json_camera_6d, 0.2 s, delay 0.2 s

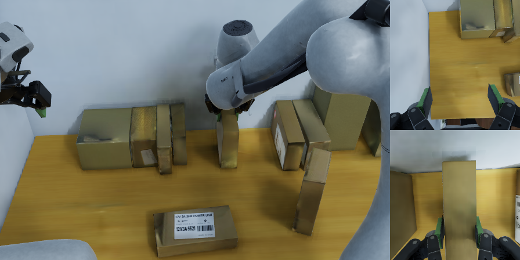R 96 -42 1232, -1 56 83, 100 -3 3, 47. L -352 -33 834, -2 38 92, 100 -5 5, 88. Camera 892, 0 -77 -64
{"right": {"position": [0.096, -0.042, 1.232], "rotation": [-0.042, -0.827, 0.560, 0.999, -0.032, 0.028], "gripper": 0.047}, "left": {"position": [-0.352, -0.033, 0.834], "rotation": [-0.069, -0.923, 0.380, 0.997, -0.054, 0.049], "gripper": 0.088}}

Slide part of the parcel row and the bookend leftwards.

{"right": {"position": [0.118, -0.041, 1.227], "rotation": [-0.053, -0.815, 0.577, 0.999, -0.039, 0.035], "gripper": 0.007}, "left": {"position": [-0.352, -0.033, 0.834], "rotation": [-0.069, -0.923, 0.380, 0.997, -0.054, 0.049], "gripper": 0.088}}
